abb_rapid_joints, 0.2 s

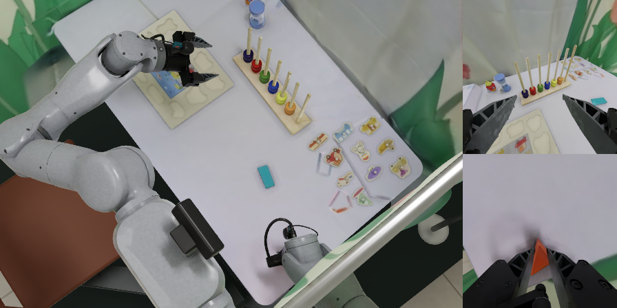R joints -3 -48 -46 -118 84 39 -18, 248 -110 27, 4 13 -99, 94 -35 -1, 19. L joints 139 -42 -133 -112 -40 26 -37, 360 392 214, 76 -33 -57, -40 -92 -1, 78. Camera 15 -169 1780, 15 21 -97, 81 -59 0
T_ROB_R: MoveAbsJ [-3.4,-48.1,-46.4,-117.7,84.1,39.0,-17.9], vmax, fine, tool0;
T_ROB_R: g_MoveTo 18.7;
T_ROB_L: MoveAbsJ [138.9,-42.5,-133.1,-112.3,-40.2,26.5,-36.9], vmax, fine, tool0;
T_ROB_L: g_MoveTo 78.4;

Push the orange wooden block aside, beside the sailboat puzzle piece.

T_ROB_R: MoveAbsJ [0.1,-46.1,-45.6,-120.7,85.6,41.3,-17.5], vmax, fine, tool0;
T_ROB_R: g_MoveTo 18.2;
